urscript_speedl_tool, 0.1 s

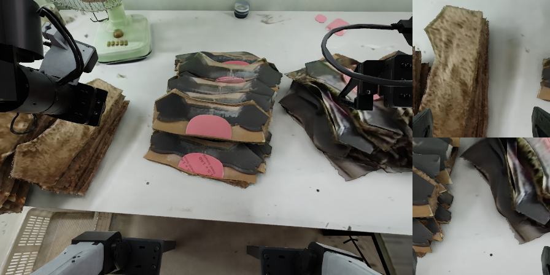R 282 254 211, 2 88 47, 100 1 -5, 98. L -265 295 245, -22 81 55, 93 34 -13, 79. Camera 552, -2 88 47, 100 2 0

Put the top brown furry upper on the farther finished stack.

speedl(in_tool([0.000, 0.000, 0.000, 0.00, 0.00, 0.00]), a=5) # right
rq_move(0) # right
speedl(in_tool([-0.028, 0.007, 0.069, 0.54, 0.07, 0.38]), a=5) # left
rq_move(73) # left
